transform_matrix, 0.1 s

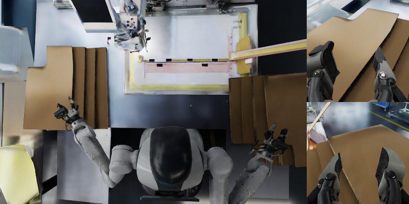R 160 -585 206, 90 -44 1, -44 -90 -2, 57. L 302 615 208, 80 58 -14, 57 -82 -9, 57. Camera 264 -24 1414, 3 10 -99, 0 -100 -10
right matrix: -0.020 -0.439 0.898 0.160 -0.011 -0.898 -0.439 -0.585 1.000 -0.019 0.013 0.206; gripper: 0.057
left matrix: 0.163 0.571 0.805 0.302 0.008 -0.816 0.578 0.615 0.987 -0.088 -0.138 0.208; gripper: 0.057

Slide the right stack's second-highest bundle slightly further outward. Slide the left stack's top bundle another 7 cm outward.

right matrix: -0.011 -0.445 0.896 0.133 -0.003 -0.896 -0.445 -0.594 1.000 -0.007 0.009 0.216; gripper: 0.098
left matrix: 0.171 0.570 0.804 0.278 0.009 -0.817 0.577 0.611 0.985 -0.092 -0.145 0.220; gripper: 0.098
